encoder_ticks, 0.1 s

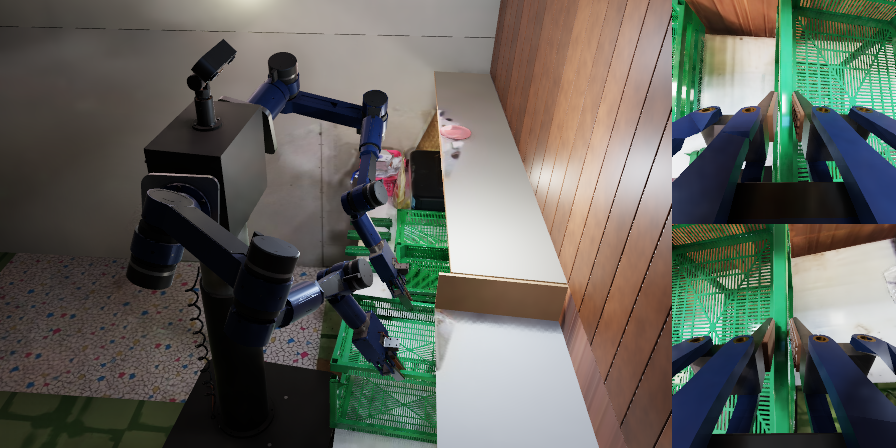R joints -16 43 -107 48 54 92, 474 -227 274, 49 13 -86, 2 -99 -13, 14. L joints 4 84 -77 125 -67 79, 468 26 277, 51 -8 -86, 4 -99 12, 14. Torso joints 203. Base. Camera 526 -1206 1366, -17 81 -56, 98 20 0
1871,2536,829,2595,2660,3092,14,2095,3006,1176,3475,1287,2947,14,203,0,0,2048

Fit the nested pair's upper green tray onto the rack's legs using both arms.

1867,2538,832,2591,2658,3094,0,2098,3008,1179,3479,1288,2948,0,203,0,0,2048
